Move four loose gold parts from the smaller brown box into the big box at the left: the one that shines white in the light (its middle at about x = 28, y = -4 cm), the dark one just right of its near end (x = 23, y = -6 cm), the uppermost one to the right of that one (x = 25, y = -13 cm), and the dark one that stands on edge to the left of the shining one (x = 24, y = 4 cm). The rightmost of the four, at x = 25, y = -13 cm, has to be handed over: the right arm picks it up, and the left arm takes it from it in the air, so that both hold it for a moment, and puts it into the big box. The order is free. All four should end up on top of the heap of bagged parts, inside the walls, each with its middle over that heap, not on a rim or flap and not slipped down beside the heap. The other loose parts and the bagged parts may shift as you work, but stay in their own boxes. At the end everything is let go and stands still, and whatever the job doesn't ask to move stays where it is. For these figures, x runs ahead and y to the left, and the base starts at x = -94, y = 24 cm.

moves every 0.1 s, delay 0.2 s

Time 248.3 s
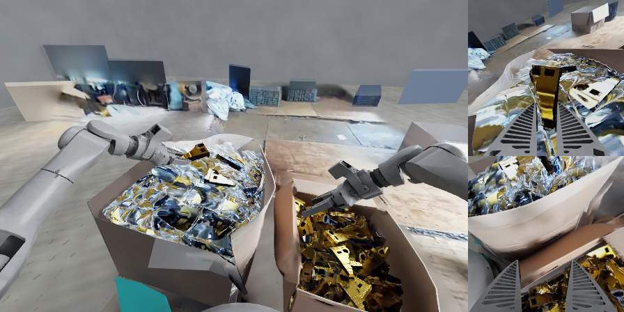C531 R569631381447579531566516573093e619570275 L449599426545558568566529431035e395563286 E500530

R520528488491511503500 L487503511497494498490
R521529487491511503500 L486504511496493498490
R520529488492511502500 L486503511497493498490
R520529488492512502500 L487504510497493498490
R519530486492512502500 L487505510496493498490
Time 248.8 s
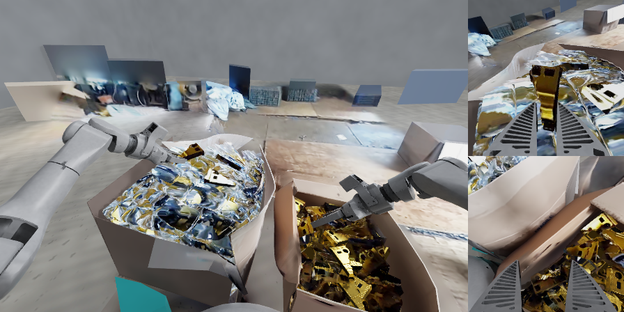C531 R581644378449581529577529557093e618573273 L443601431541561568574521437035e397562291 E500530

R518529487493511501500 L488503510497493499490
R518530486493512501500 L488503509497492499490
R519531486494514500500 L488506508496492498490
R515528485494512500500 L489504508497493498490
R513531482494512500500 L488504509498493498490
